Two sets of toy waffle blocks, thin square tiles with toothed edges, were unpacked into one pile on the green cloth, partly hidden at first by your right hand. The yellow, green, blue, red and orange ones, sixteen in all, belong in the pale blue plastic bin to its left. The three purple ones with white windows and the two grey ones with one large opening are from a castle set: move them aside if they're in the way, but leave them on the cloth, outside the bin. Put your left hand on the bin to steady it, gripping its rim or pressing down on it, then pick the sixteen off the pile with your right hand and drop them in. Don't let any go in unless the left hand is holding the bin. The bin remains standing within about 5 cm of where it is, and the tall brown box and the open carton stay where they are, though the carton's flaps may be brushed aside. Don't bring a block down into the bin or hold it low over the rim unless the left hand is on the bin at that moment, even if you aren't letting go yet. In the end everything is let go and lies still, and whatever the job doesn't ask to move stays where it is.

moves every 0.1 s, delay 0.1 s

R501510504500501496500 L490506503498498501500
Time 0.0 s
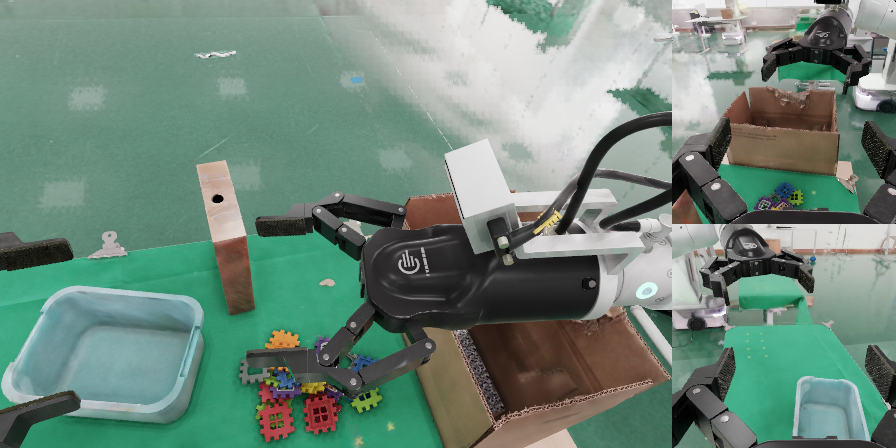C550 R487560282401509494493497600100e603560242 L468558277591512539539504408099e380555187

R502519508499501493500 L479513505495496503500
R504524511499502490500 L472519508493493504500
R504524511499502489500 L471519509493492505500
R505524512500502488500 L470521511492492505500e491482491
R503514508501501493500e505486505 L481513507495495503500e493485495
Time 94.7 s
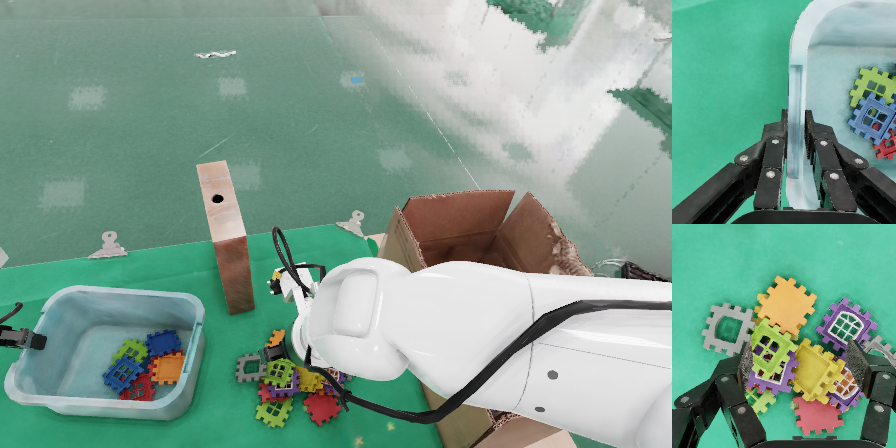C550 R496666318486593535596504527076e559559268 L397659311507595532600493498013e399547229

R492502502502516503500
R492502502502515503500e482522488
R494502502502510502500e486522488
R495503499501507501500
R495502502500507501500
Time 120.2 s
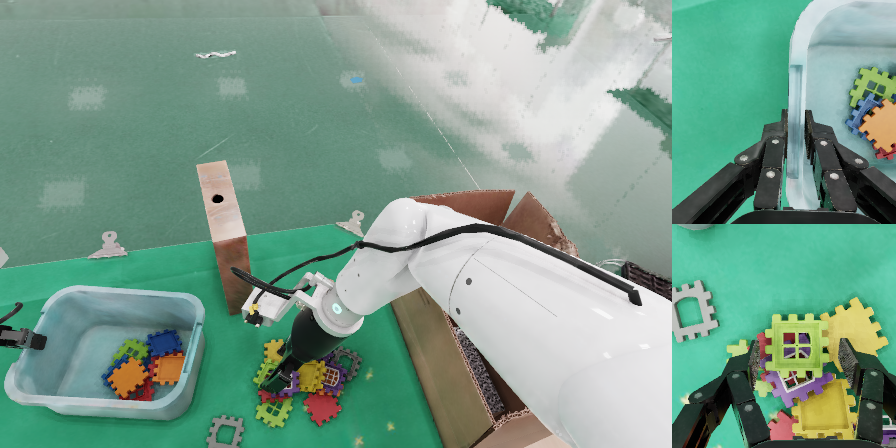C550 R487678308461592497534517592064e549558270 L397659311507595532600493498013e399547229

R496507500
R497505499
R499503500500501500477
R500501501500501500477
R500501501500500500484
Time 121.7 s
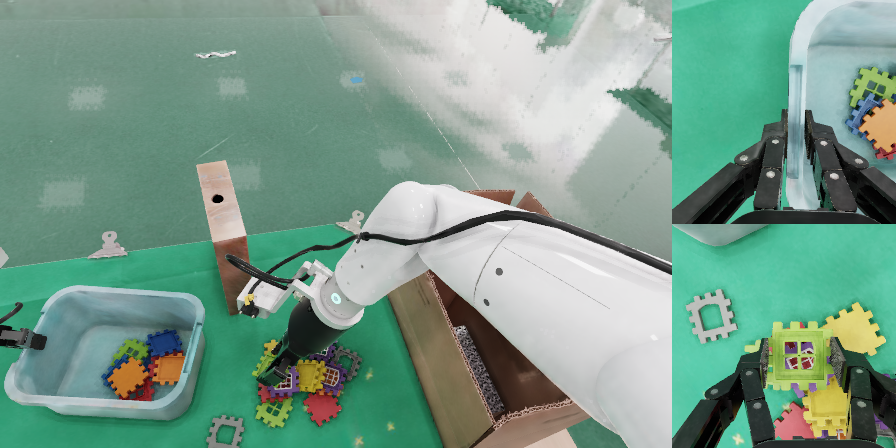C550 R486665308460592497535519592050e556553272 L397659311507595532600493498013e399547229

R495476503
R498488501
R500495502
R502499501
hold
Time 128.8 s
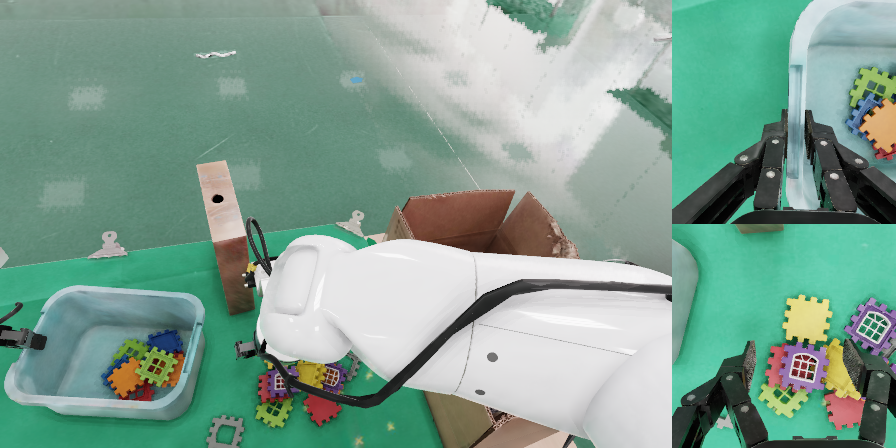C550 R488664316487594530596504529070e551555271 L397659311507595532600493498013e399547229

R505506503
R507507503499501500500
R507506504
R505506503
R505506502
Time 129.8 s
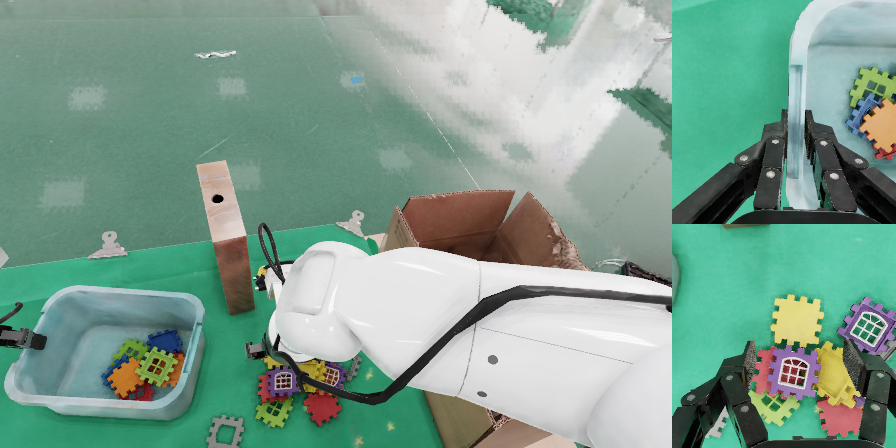C550 R491668317487595530596505528070e551557270 L397659311507595532600493498013e399547229

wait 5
R499506503
R499513505
R496522505500501499500
R494527505
R493525504
R494521504
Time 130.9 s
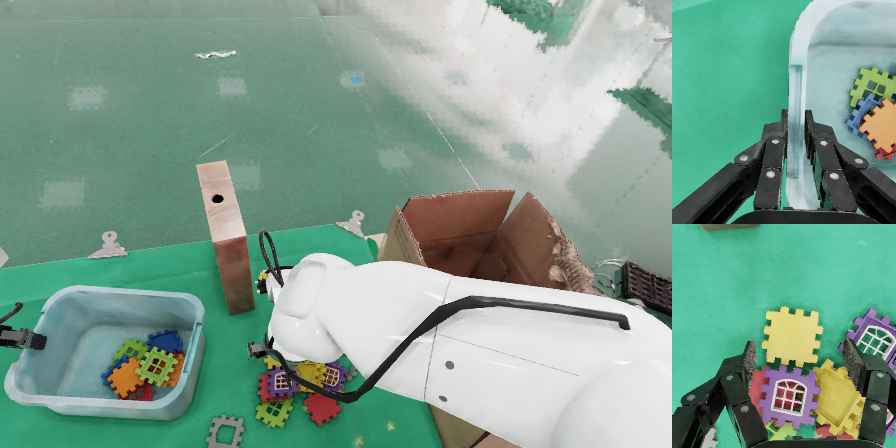C550 R491677321488595530596503527071e548561268 L397659311507595532600493498013e399547229

R495515502
R495511499
R496507499
R497505499
R496502499500499500471
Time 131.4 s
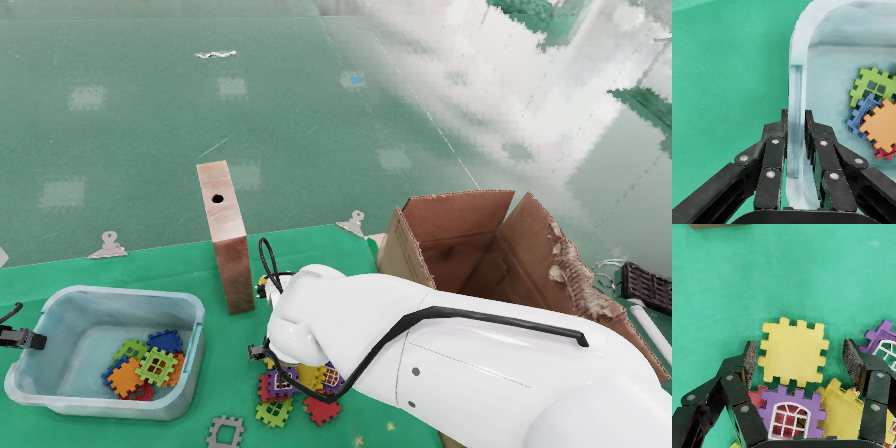C550 R491683323488595531596503527071e544564266 L397659311507595532600493498013e399547229

R496501498500499500471
R497500498500500500480
R498501498500500500488
R498501498500500500488
R498501497500500500488
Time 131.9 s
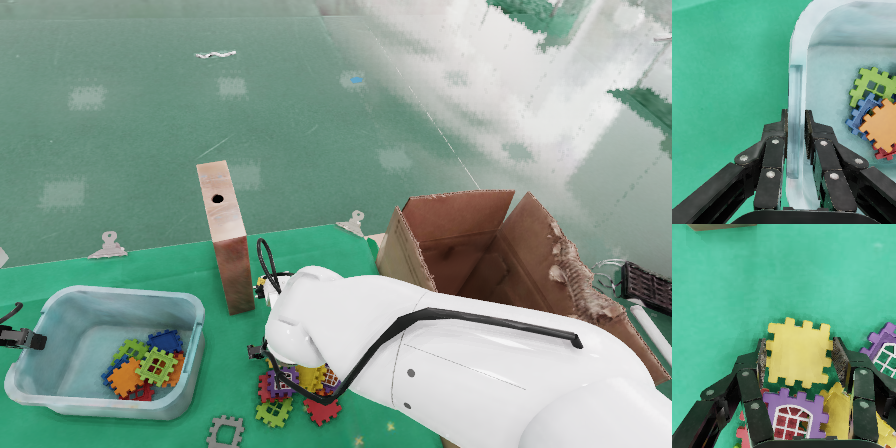C550 R490683323488594531596503527054e544563266 L397659311507595532600493498013e399547229

R499495496
R500490495
R502478498
R502469499
R497463499
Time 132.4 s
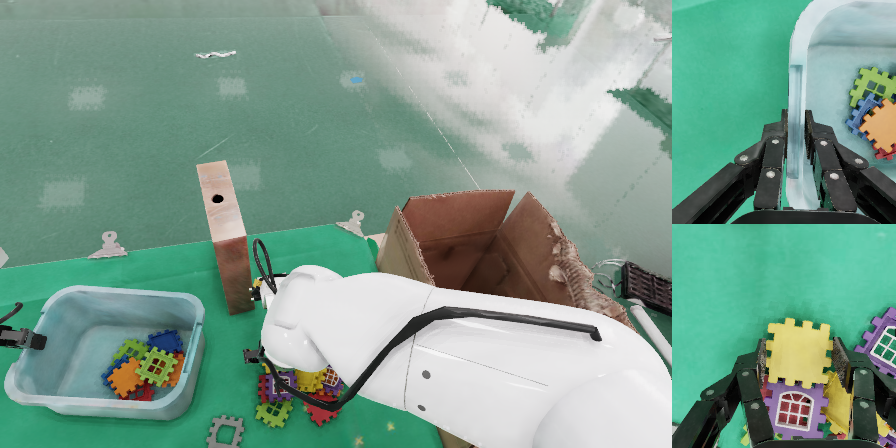C550 R489676319488595530596503528054e545561268 L397659311507595532600493498013e399547229

R495460499
R492466500
R492474502
R495487501
R496494501
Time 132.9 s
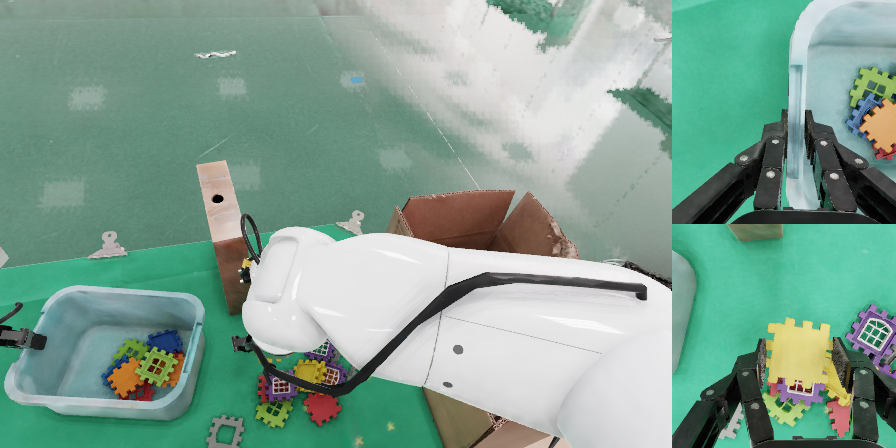C550 R486663318488594531596503528054e546555271 L397659311507595532600493498013e399547229

R500498501
R500498501
R500498501
R500498501
hold
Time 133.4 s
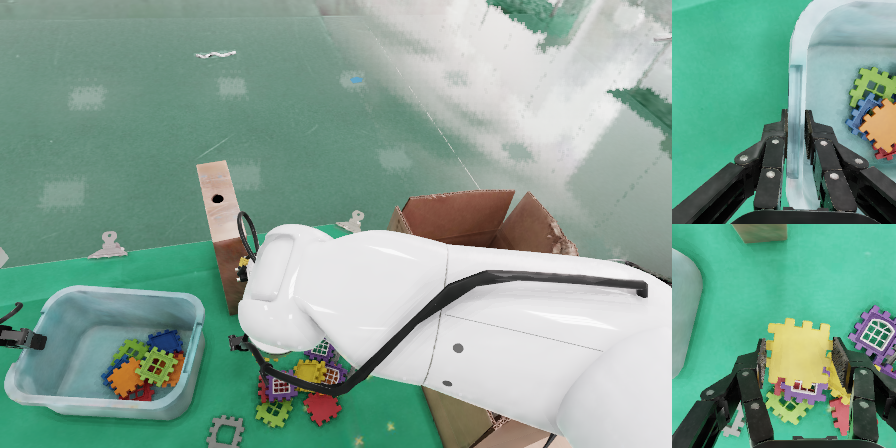C550 R486663318488594531596503527054e546554271 L397659311507595532600493498013e399547229

hold
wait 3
R489497498500499502490
R479494495499498504490
R466479489499496507490
R460467486499495510490
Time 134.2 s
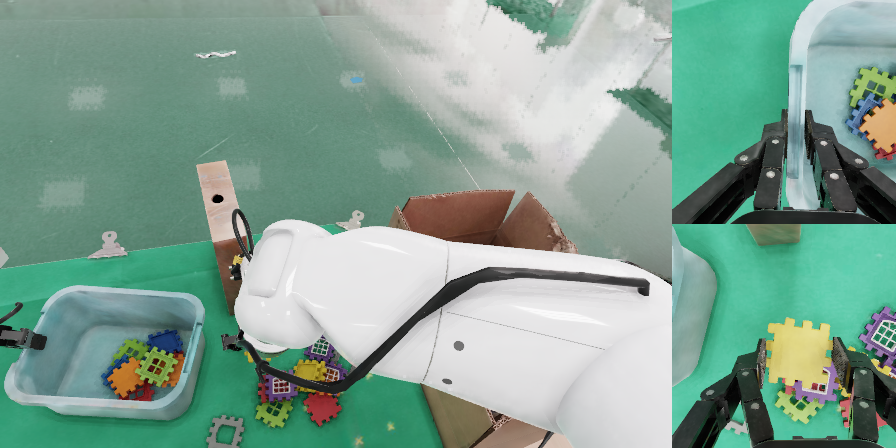C550 R479659316483594529595508530054e547553272 L397659311507595532600493498013e399547229

R462459487499495512490
R468458489498495512490
R465462489498494512490
R459467489498494512490
R460485490498495511490
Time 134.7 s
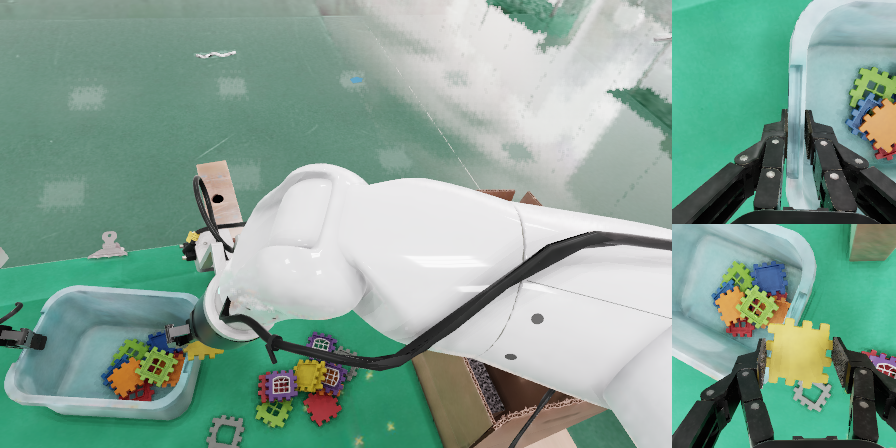C550 R461640309462589524589527538054e550549273 L397659311507595532600493498013e399547229

R462499493499496510490
R470508492499497507490
R472514493499497506490
R474518497500498506490
R479520496499498505490
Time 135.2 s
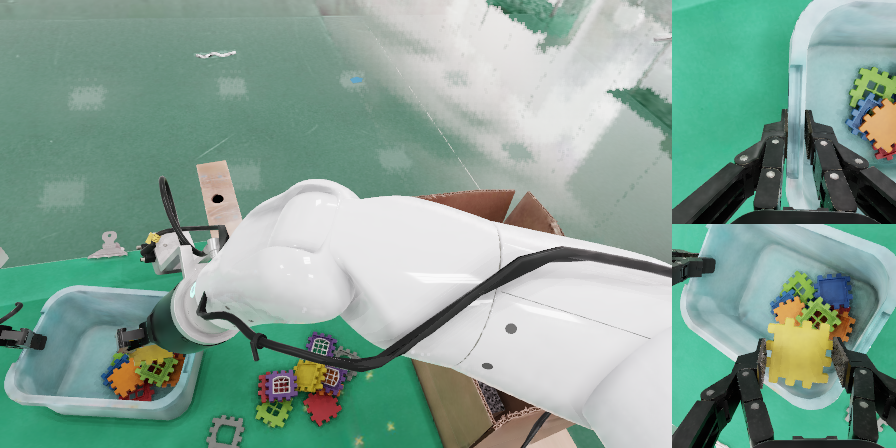C550 R444642307447583520581541543054e549554271 L397659311507595532600493498013e399547229

R483516496499498504490
R487511497499499503490
R489509496
R491509497
R492508497e495500500
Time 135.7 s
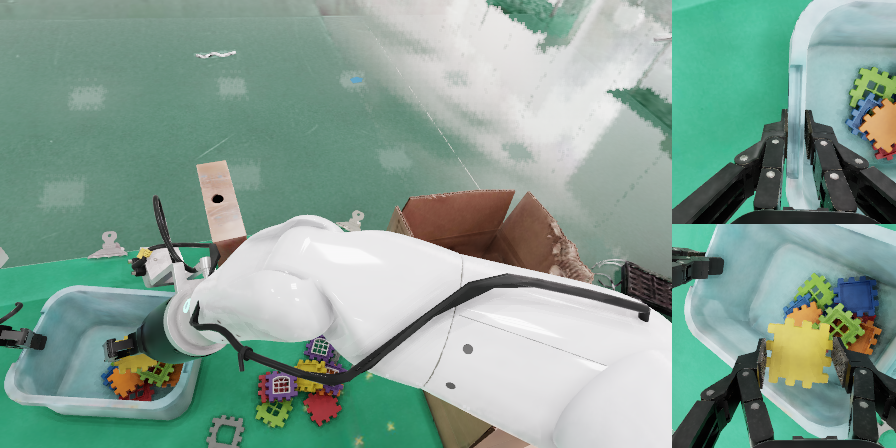C550 R438647306444580519578545544054e546559269 L397659311507595532600493498013e399547229

R494508498500499501490e497499501
R493506499
R494506500
R494506498
R495505497500499501514
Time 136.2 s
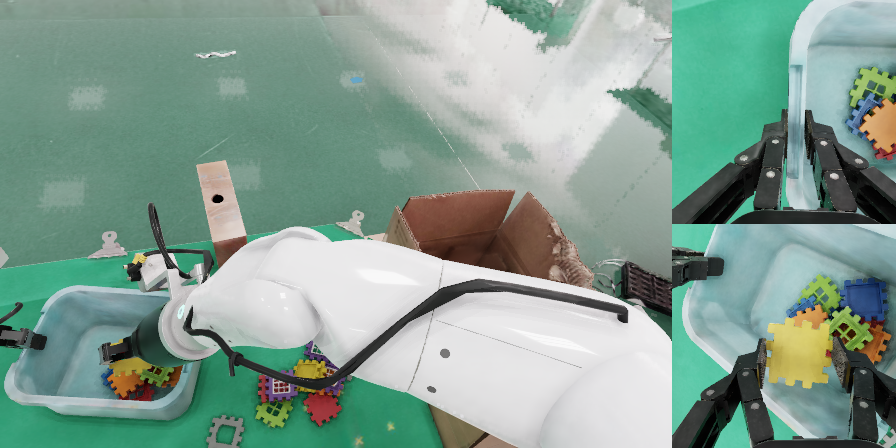C550 R435650306443580518577545544054e545559269 L397659311507595532600493498013e399547229

R497504497500500501512
R499503497499500500509
Re498497502
hold
hold
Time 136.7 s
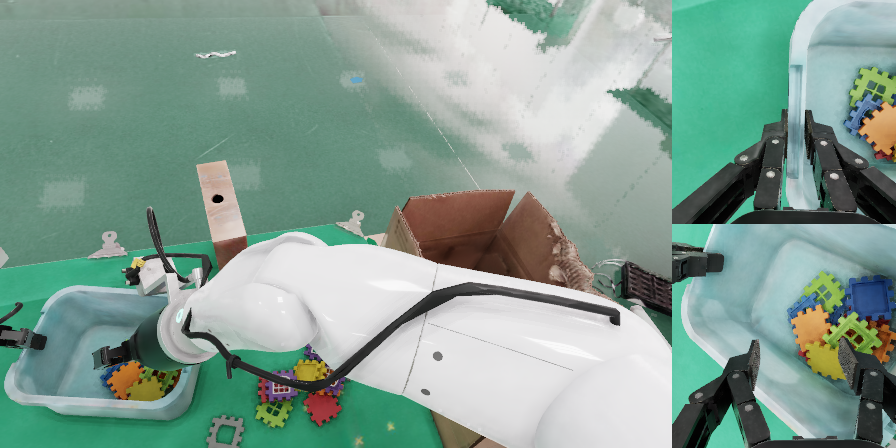C550 R435651306442580518577546544064e544559269 L397659311507595532600493498013e399547229

hold
hold
R508493498501497499512
R517485496502493498512
R529482499503490497508
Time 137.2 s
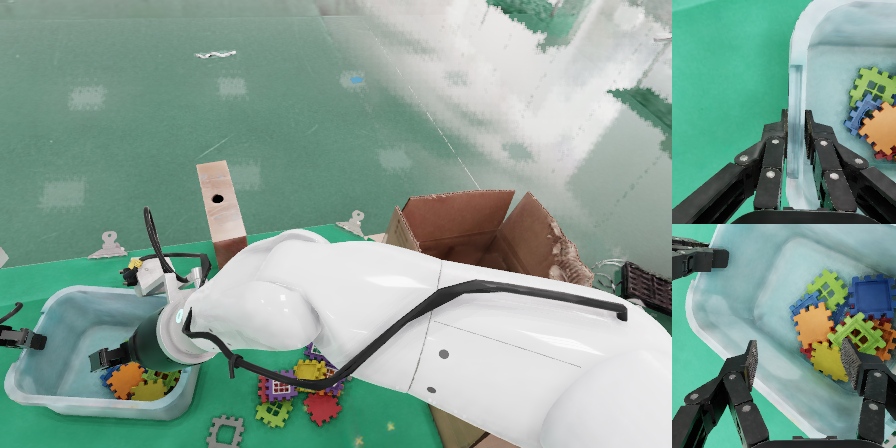C550 R437648304442580516575544549074e547557270 L397659311507595532600493498013e399547229

R535484500503489496500
R534487500502490496500
R534495500503489496500
R536502500503487496500
R531505500502490496500
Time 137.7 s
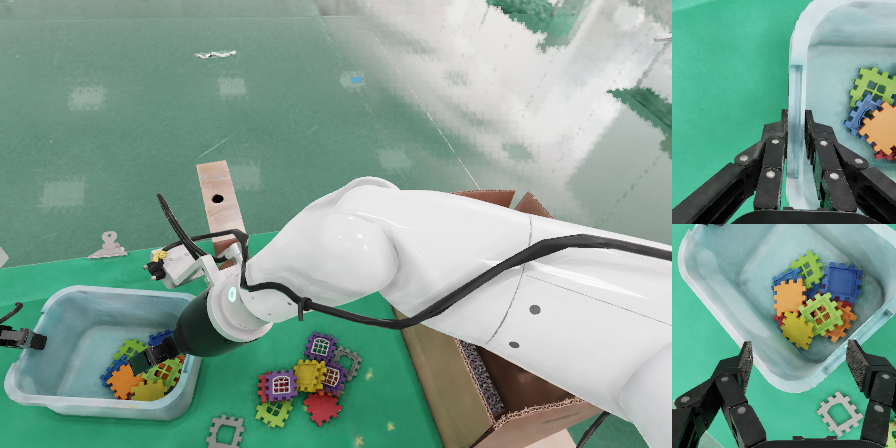C550 R453644302445583508563535569075e557551272 L397659311507595532600493498013e399547229

R528510503502491496500
R529515502503487496500
R526514502501491496500
R525516501501491496500
R526519501503487496500
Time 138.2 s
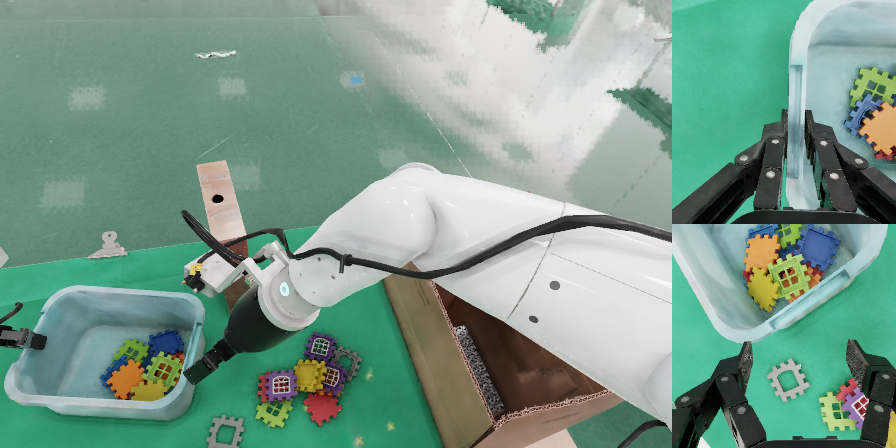C550 R467651304450587502550527582075e560551272 L397659311507595532600493498013e399547229

R521517500501490497500
R522516500501491497500
R525517501502488496500
R525517500501490496500
R523512499501492497500
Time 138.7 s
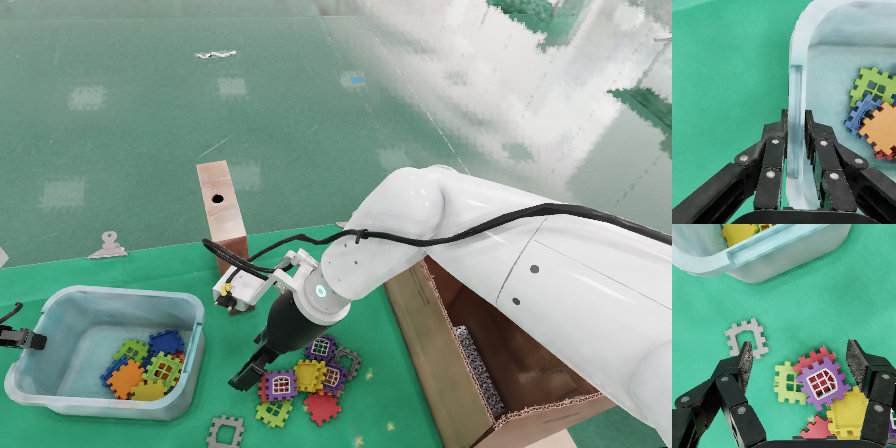C550 R479659305456590497535520592075e560552272 L397659311507595532600493498013e399547229

R523509499502491498500
R524509500501493498500
R521507501500496498500
R515505500500496498500
R512503499
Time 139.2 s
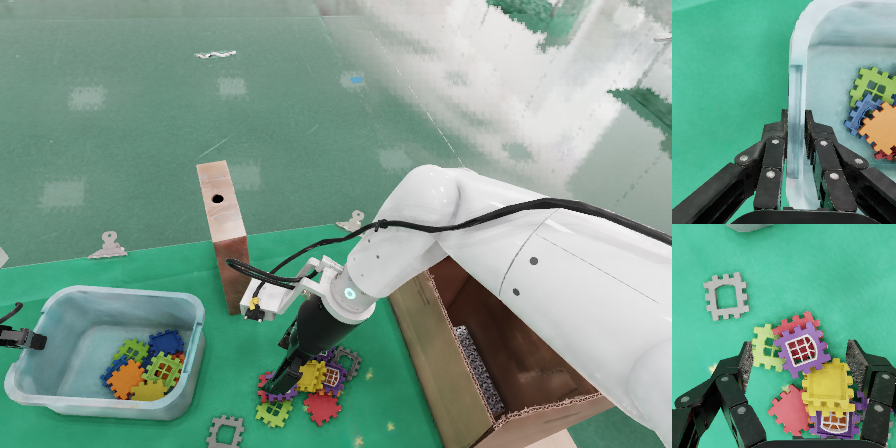C550 R491664305461592494522516596075e560552271 L397659311507595532600493498013e399547229

R508500499
R509500500
R509500500500499500500
R508501499
R508501499
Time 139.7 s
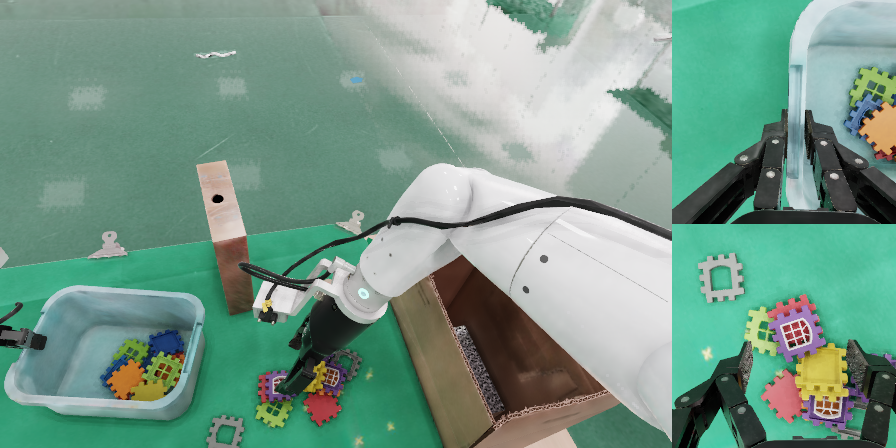C550 R494665305461592493521516597075e562552271 L397659311507595532600493498013e399547229

R508501499
R505500499
hold
hold
hold
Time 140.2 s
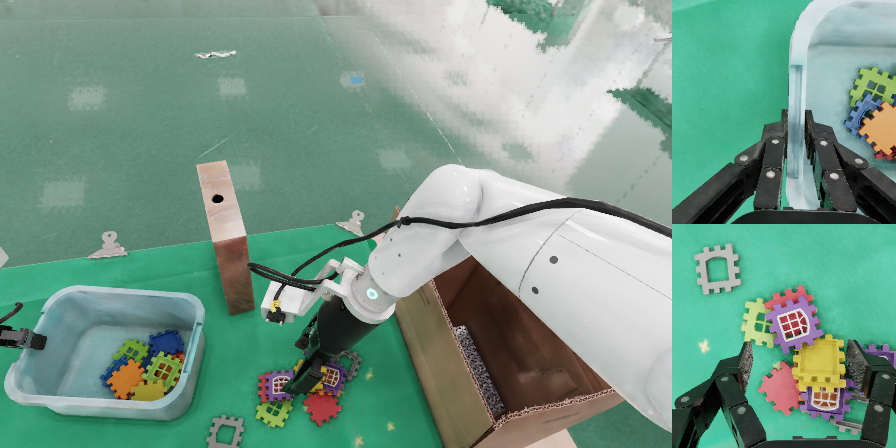C550 R496665305461592493521516596075e562553271 L397659311507595532600493498013e399547229

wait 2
R498507499501497499495
R496514498503495497495
R493521497504492495500
R491524497504490495500
R491524498504493496500
R491523498503495497500
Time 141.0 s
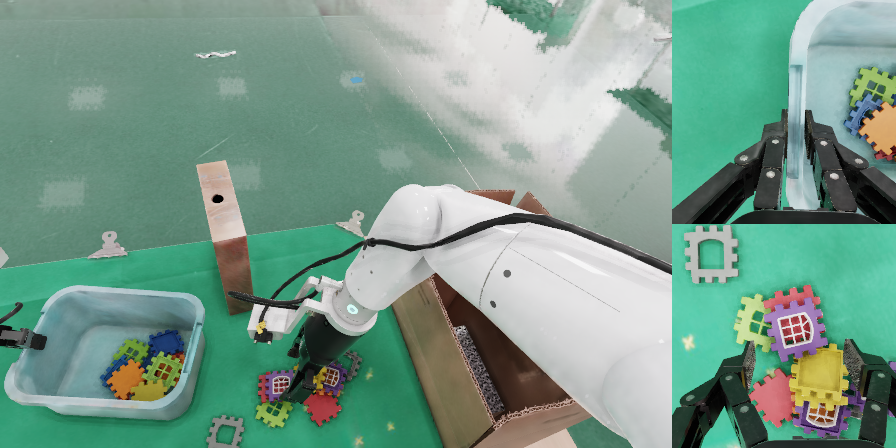C550 R494675304468595495510509599071e555555270 L397659311507595532600493498013e399547229

R494517498501497498500
R495512499
R496507501
R496504500
R496502500500500500470
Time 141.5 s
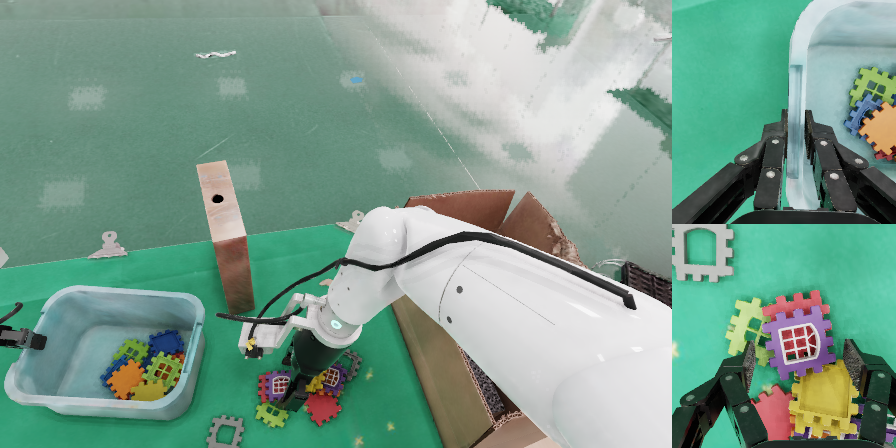C550 R493680303470595494507508599071e549558269 L397659311507595532600493498013e399547229

R498501501500500500470
R498500501501500500480
R499499500501500500489
R501500501500500500489
R503501502500501500489
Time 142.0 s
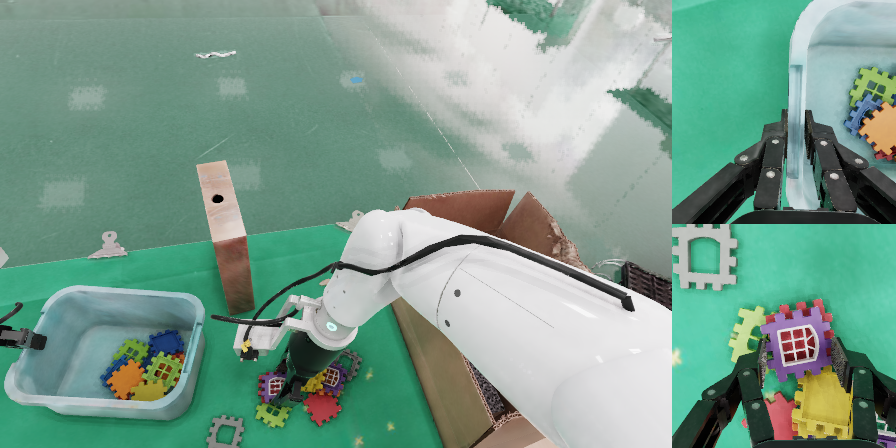C550 R493681303471595495507508599053e550558270 L397659311507595532600493498013e399547229

R499493500
R502488501
R508477503
R509469503
R508469505
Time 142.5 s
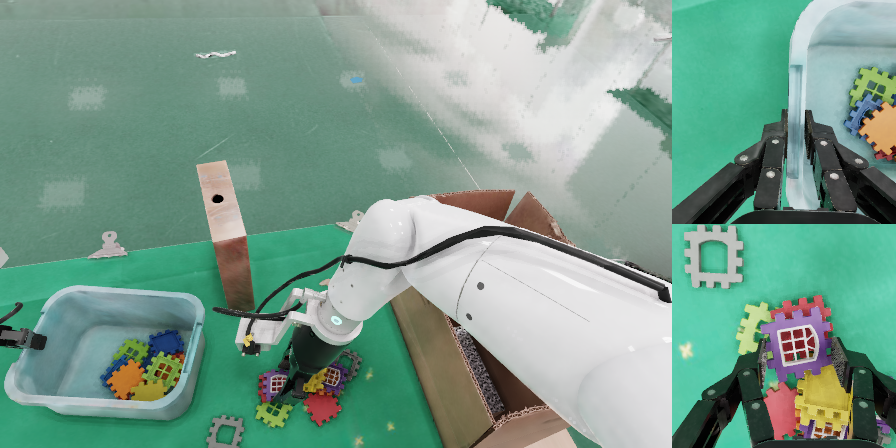C550 R492672302469595494507508599053e554555271 L397659311507595532600493498013e399547229

R506474504
R503486502
R503495502
R503500501
hold
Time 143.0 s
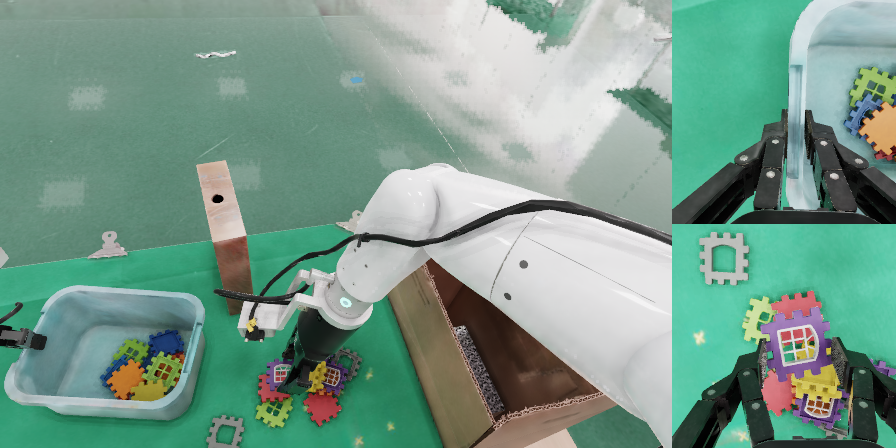C550 R493666303470595495507508599053e558551272 L397659311507595532600493498013e399547229

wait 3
R499495509501503499490
R497490518503506499490
R491491528505509500490
R489495534506512500490
R493498522504508500490
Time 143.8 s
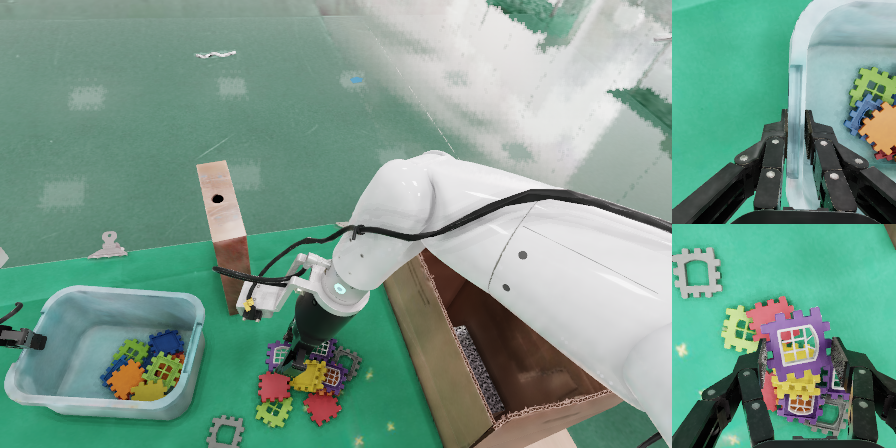C550 R492663314471596504522503598053e557550273 L397659311507595532600493498013e399547229

R493506521505508500490
R493515527507514500490
R492523522507513500490
R493525512505510500490
R495523507504508500490
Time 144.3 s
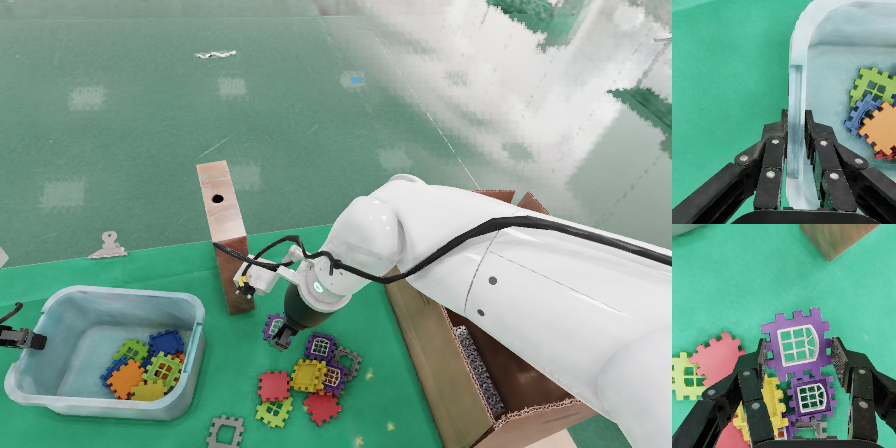C550 R490669325473595518540494591052e554552272 L397659311507595532600493498013e399547229

R496514504502504500490
R496512501501501500490
R496512501501502500490
R497513499501502500490
R498511499501502500490
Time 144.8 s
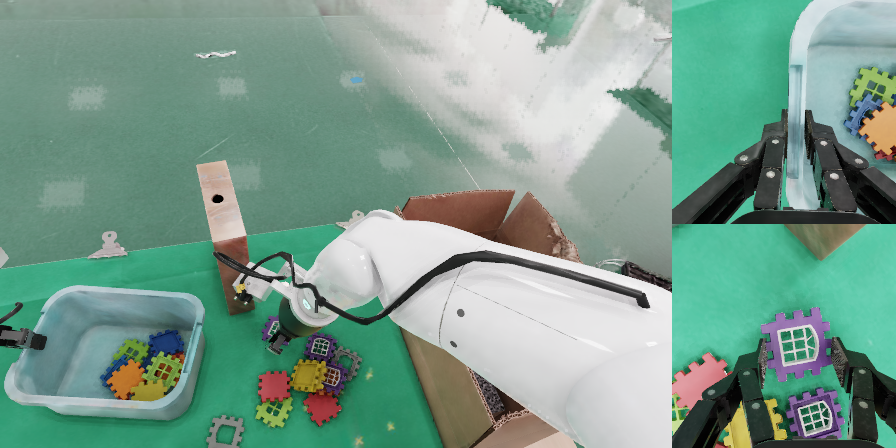C550 R489677327476594524547490588052e550557270 L397659311507595532600493498013e399547229

R498509500
R498506499
R497505498
R497507498
R497506498
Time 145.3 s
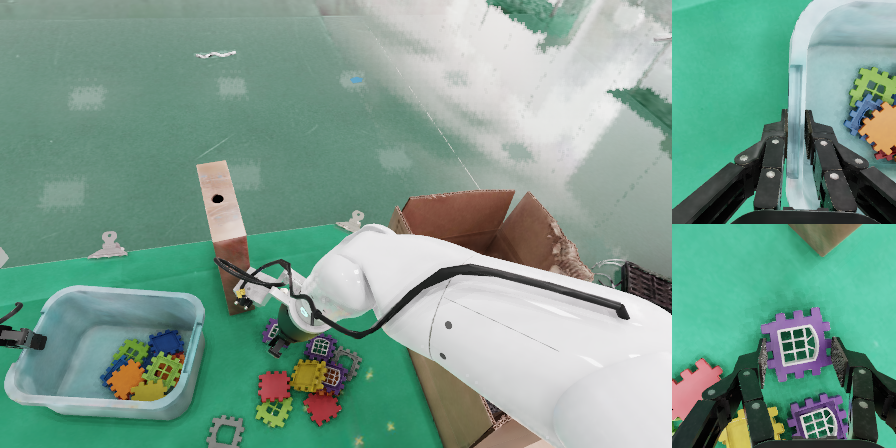C550 R489680328476594525548489587052e549559269 L397659311507595532600493498013e399547229

R497505498
R496504499
R497503498500501501514
R496501498500501501513
R498501499500500501510
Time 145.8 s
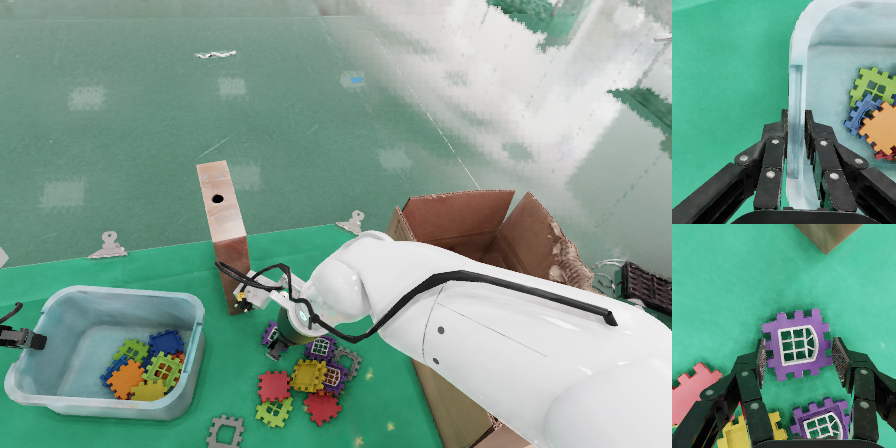C550 R489682327476594525549489587058e548560268 L397659311507595532600493498013e399547229

hold
hold
hold
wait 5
R502489496498496500507
R504479493497493501507
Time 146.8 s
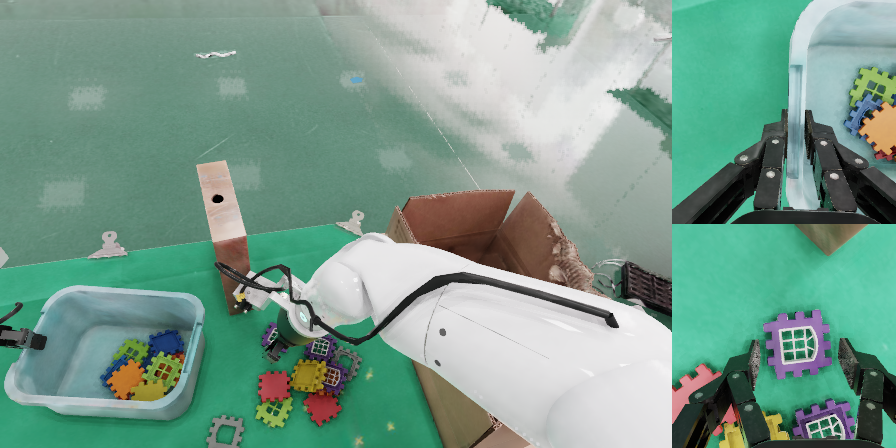C550 R488681326475594523546491588066e550559269 L397659311507595532600493498013e399547229

R507467493495490502500
R511463489493487502500
R509465485493488502500
R506471481493488502500
R503487477494489502500
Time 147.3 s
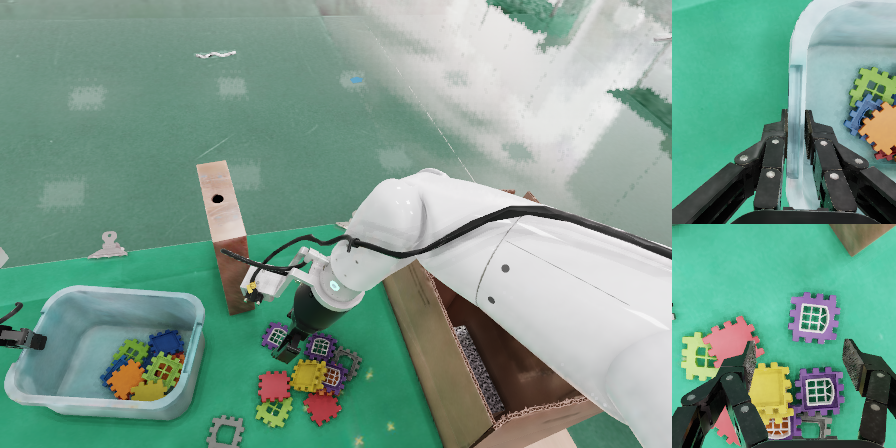C550 R492665317468595506524502597070e556552272 L397659311507595532600493498013e399547229

R500499480495492502500
R501505480496494501500
R499504482496495500500
R498502489498496500500
R499501492
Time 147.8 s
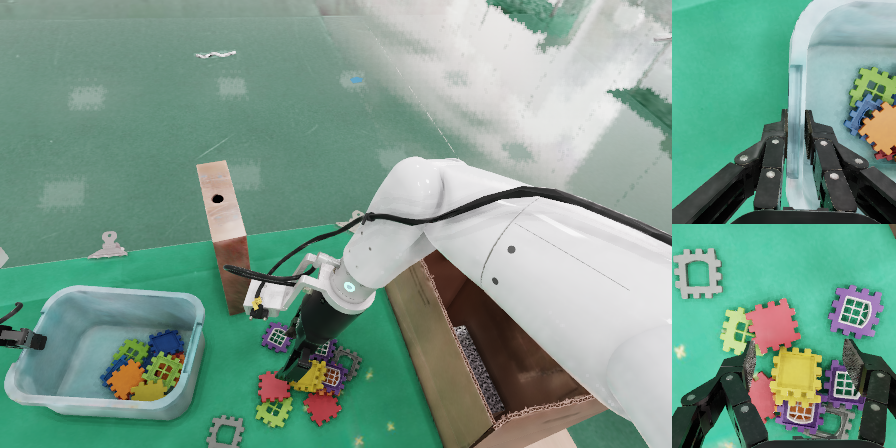C550 R493666310467594497514508599070e556551272 L397659311507595532600493498013e399547229

R499501491499499501500
R504503493499498500500
R503503493
R501502492499498500500
R502502492
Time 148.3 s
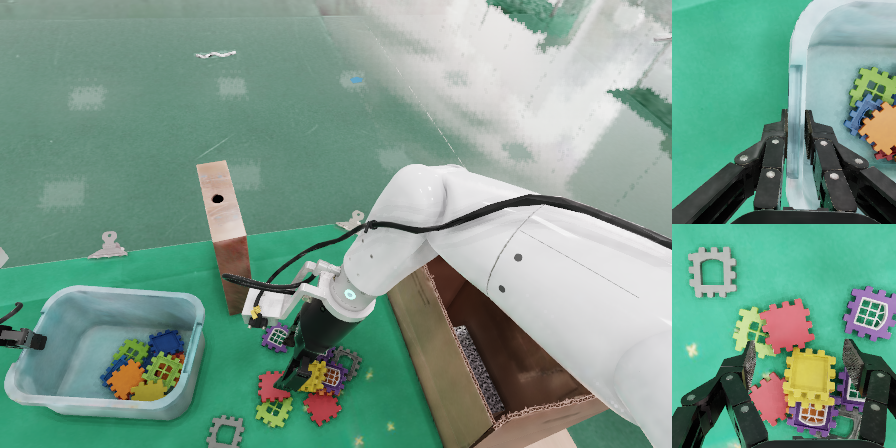C550 R492666306466594495511510599070e557552272 L397659311507595532600493498013e399547229

R502501494
R502501497
R503502500
hold
hold
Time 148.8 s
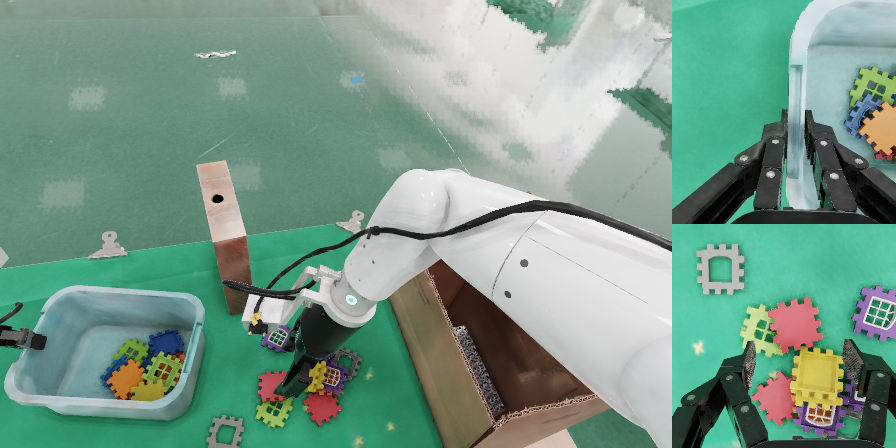C550 R493667304466594494511510599070e558552272 L397659311507595532600493498013e399547229

hold
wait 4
R504503501500501498494
R507507503501502496494
R511510506502504493500
R512510507502505491500
